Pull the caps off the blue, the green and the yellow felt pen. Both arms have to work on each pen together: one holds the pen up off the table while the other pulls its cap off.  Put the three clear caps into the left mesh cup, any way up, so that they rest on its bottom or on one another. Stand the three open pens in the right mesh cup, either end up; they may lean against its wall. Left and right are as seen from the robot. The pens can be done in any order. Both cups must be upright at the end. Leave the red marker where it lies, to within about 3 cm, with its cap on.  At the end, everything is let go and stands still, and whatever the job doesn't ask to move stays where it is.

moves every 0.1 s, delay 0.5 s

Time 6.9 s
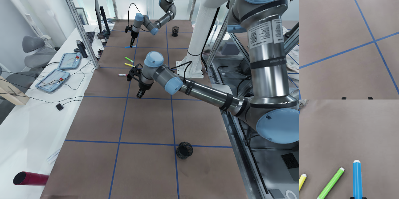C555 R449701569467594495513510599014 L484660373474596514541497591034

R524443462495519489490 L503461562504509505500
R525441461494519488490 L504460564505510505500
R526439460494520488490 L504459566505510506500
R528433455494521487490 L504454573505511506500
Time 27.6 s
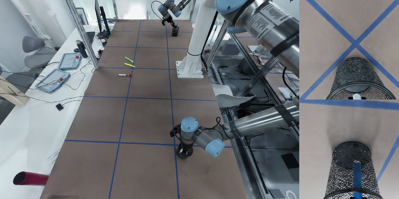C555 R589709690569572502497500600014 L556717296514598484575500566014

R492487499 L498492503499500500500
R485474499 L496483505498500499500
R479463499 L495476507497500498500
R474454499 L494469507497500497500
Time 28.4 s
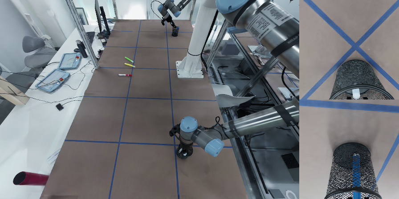C555 R586706689569572502497500600020 L554715297514598484575500566019

R469457470 L495462507496499497500
R468460466 L496462506497499497500
R468461463 L497462505497499497500
R472466467 L498466504497500497500
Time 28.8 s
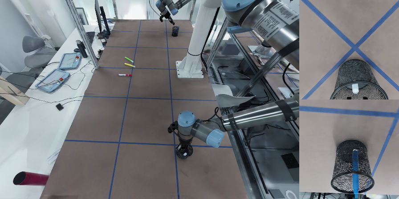C555 R579695688569572502497500600020 L552707299516597482575500566019

R476471471 L499470503498500498500
R484479480 L499479502
R490487487 L500486502
R495492493 L500492501
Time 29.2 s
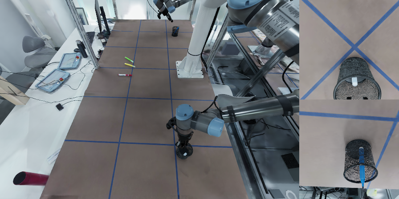C555 R571685681569572502497500600020 L551698301519596479575500567019

R498496497 L500496500
R499498499 L501498500
hold
hold
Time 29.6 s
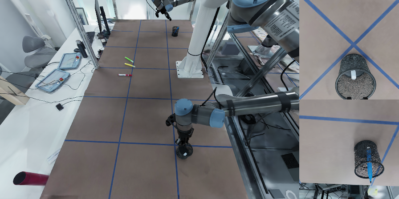C555 R566679675569572502497500600020 L550692302520595478575500567019

hold
hold
hold
hold
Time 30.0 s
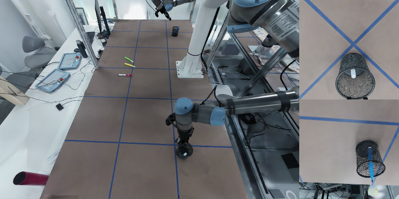C555 R565678674569572502497500600020 L550691302520595478575500567019

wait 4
R499501500
R493504499501500500500
R485509498503500501500
R473516496506500503500
R461523493509500504500
R449529490511500506500
R438535485513500508500
R428541479515501510500
R418545471516502512500
R410549462517503515500
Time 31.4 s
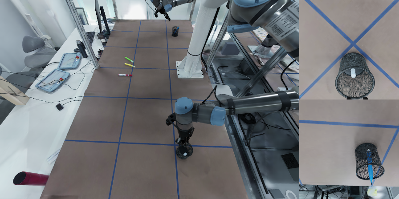C555 R561680674568573504497497600020 L550691302520595477575500567019

R403551453517504517500
R398553442517505519500
R421541452512504515500
R418541442511505517500
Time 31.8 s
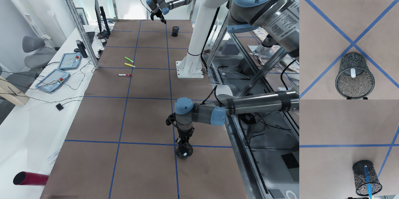C555 R546689670563576513498485599020 L550691302520595477575500567019

R416541432510506519500
R408543417510508522500
R426534430508507518500
R424533419507508520500
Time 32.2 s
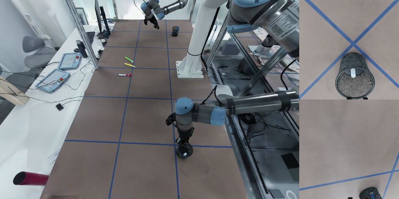C555 R523701659553582522504471596020 L550691302520595477575500567019

R423532408505510522500
R419532392503512524500
R436525410502510520500
R436523401500511520500
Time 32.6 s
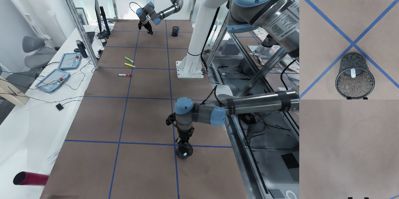C555 R503711644541587527514465592020 L550691302520595477575500567019

R439520393498512521500
R438517380497514522500
R452512403497511518500
R455509397495512518500
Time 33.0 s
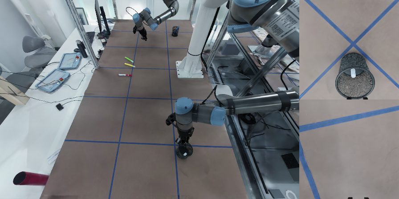C555 R485718622527592528528464589020 L550691302520595477575500567019

R459506395494513517500
R460504388492514517500
R463501385491515517500
R468498389490514516500
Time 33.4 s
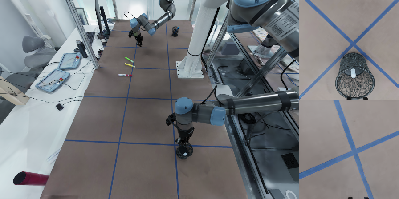C555 R470723598514596525542471586020 L550691302520595477575500567019

R473496399490513514500
R479495412491511512500
R485495429493509509500
R490495448495507506500
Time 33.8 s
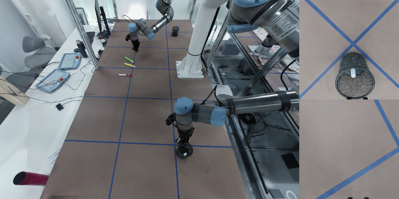C555 R460725573502598520555482582020 L550691302520595477575500567019

R494496466496504504500
R497498480498502502500
R499498488
R500499493
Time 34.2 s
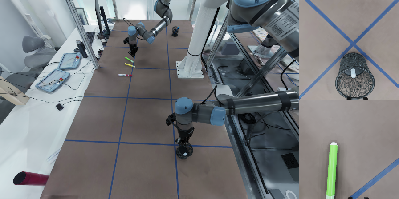C555 R453724551493599512564495576020 L550691302520595477575500567019

R500499495
R500499497
R500500498
hold
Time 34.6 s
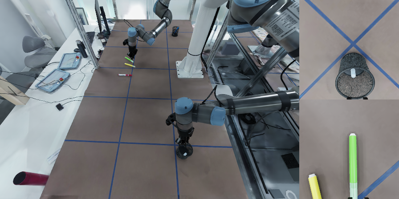C555 R452723543490599510567499574020 L550691302520595477575500567019

hold
hold
hold
hold
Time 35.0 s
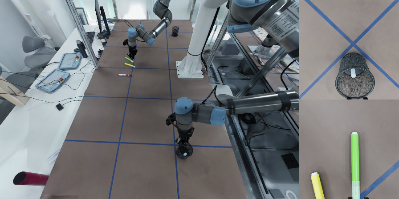C555 R452723542490599510567500574020 L550691302520595477575500567019

R498501502502500502516 L498500506
R495502504504500505516 L497500512501500501500
R491503508508500509516 L496500517502501501515
R488505512511500513516 L495500521503501502515
R485505514513500515508 L496500523503501502515
R483506515515499517500 L496500523503501502515
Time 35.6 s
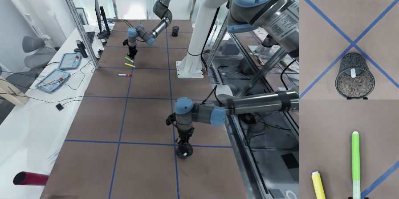C555 R452723542490599510567500574020 L550691302520595477575500567019

R482507516516499518500 L496500524503501502506
R482507516516499518500 L496500524503501502500
R483509515513500514500 L496500524504501502500
R485512513510500511500 L496500524504500502500
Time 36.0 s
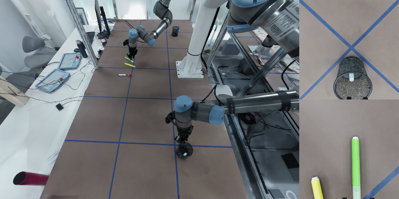C555 R449724544482597516567500574036 L549691306519596479575500566028

R487514512506500507500 L496500524504500503500
R489516510504500504500 L496500524504500503500
R492515507 L496500524503501503500
R494514505 L496500524503501502500
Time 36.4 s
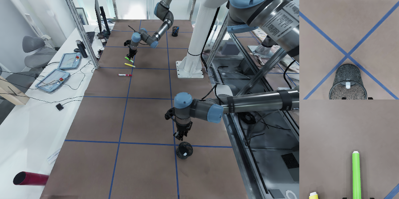C555 R445726548468590528566500575036 L548691312517597481576499565034

R496511503 L496500524503501502500
R498508502 L496500524503501502500
R499505501500500500464 L496500524503501502500
R500503500500500500464 L495500524504501502500
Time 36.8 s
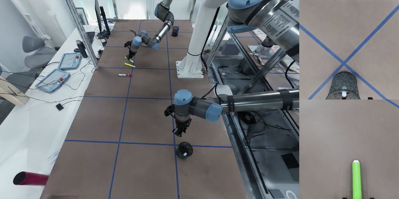C555 R442729551463587533566500575036 L547691318515598484576499565034

R500502500500500500464 L495500524504501502500
L495500524504501503500
R500501500500500500473 L495500525504501503500
R500500500500500500487 L495500525503501503500
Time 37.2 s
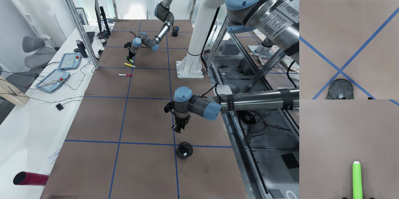C555 R441732551463587534566499575036 L546691324513598487576498564034

R500500500500500500487 L495500524503501503500
R500500500500500500487 L495500524503501502500
R501495500 L495496524503501502500
R501490499 L495493524503501502500
